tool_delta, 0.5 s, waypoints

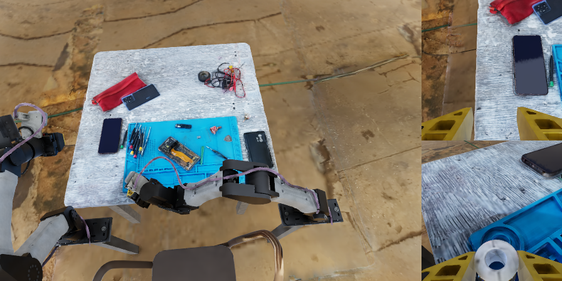R -285 861 283, -82 41 40, 43 -2 90, 31. L -510 681 383, -5 72 69, 100 0 8, 35. Camera 896, -1 88 48, 100 1 0

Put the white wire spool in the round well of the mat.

R510501518502502501494 L500500500500500500501
